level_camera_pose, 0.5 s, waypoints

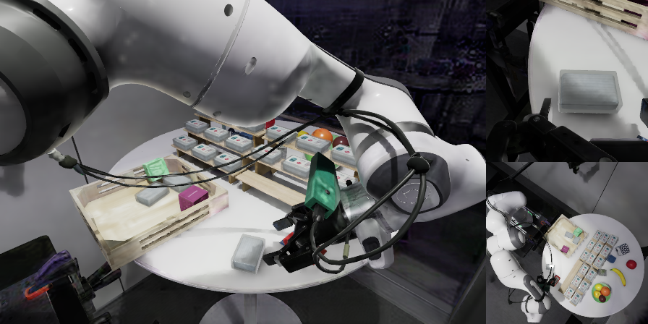R 47 395 387, -76 61 24, 29 -1 96, 83. Camera 453, -1 49 87, 100 1 0
R512599347424561524529499596083

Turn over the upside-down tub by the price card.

R511600346424561524530500595084
